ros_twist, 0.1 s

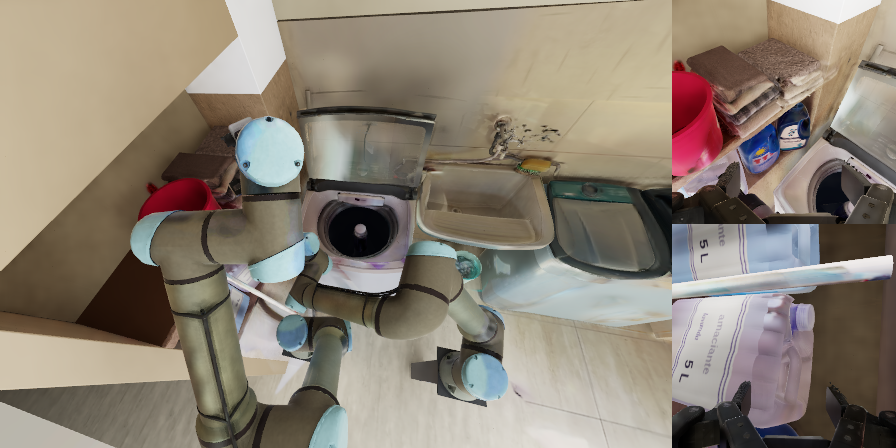R 244 541 281, -1 90 -44, 2 44 90, 70. L 278 331 683, 50 50 -71, 71 -70 0, 88. Camera -57 42 1073, 50 20 -84, 21 -97 -10

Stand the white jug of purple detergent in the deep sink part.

right_twist: {linear: {x: -0.010, y: 0.185, z: -0.027}, angular: {x: 0.26, y: 0.26, z: 0.20}}
right_gripper: {position: 0.032}
left_twist: {linear: {x: 0.000, y: 0.000, z: 0.000}, angular: {x: 0.00, y: 0.00, z: 0.00}}
left_gripper: {position: 0.088}
